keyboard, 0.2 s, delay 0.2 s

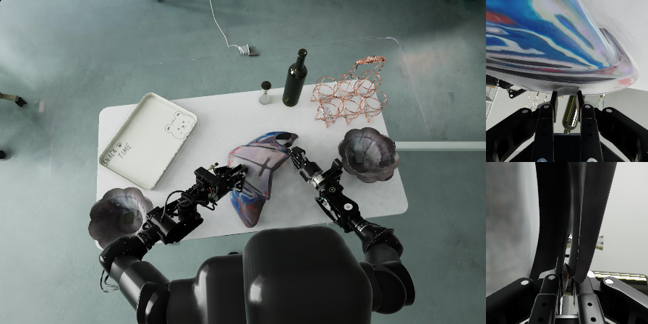R 164 1100 420, -53 20 82, -8 -98 18, 10. L -15 1066 317, 65 44 63, -76 29 58, 27. Camera 1166, -1 95 31, 100 1 0

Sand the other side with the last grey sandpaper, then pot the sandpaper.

R> x10 L> d6 r1 s3 e1 j2 x27
